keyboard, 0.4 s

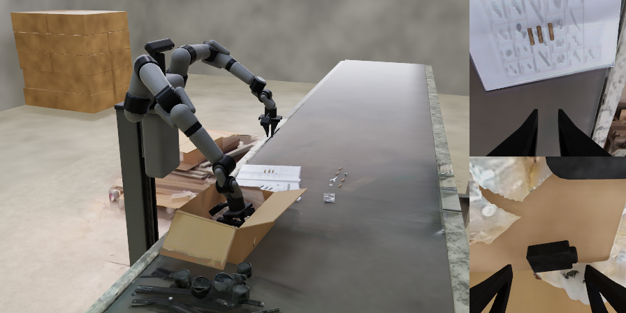R 30 797 1417, 23 96 -13, 50 0 87, 66. L 168 663 2119, 0 100 0, -95 0 32, 18. Camera 839, 0 34 94, 100 0 0

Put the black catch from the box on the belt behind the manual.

R> d4 f13 w3 q4 x8
